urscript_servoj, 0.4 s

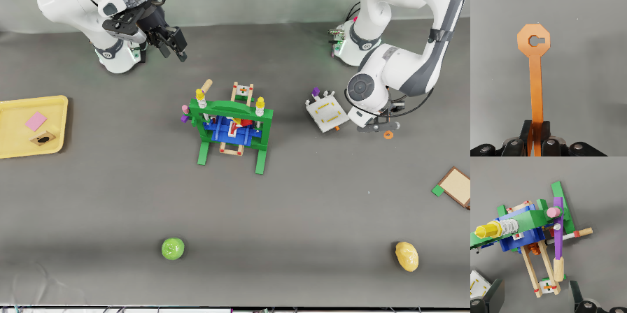R joints 26 -28 19 -131 15 120 70, 311 -153 419, 15 27 -95, -48 -82 -31, 60. L joints -28 -1 12 -148 35 117 -35, 350 550 132, -19 59 -78, -16 -81 -57, 10. Camera 827 39 1061, -32 -4 -95, 0 100 -4
servoj([0.4468, -0.4907, 0.3239, -2.2780, 0.2561, 2.0915, 1.2156]) # right
rq_move(76) # right
servoj([-0.4821, -0.0175, 0.2165, -2.5814, 0.6187, 2.0489, -0.6027]) # left
rq_move(226) # left

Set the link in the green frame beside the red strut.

rq_move(74) # right
servoj([-0.5688, -0.0719, 0.1338, -2.6063, 0.6999, 1.9810, -0.3858]) # left
rq_move(255) # left
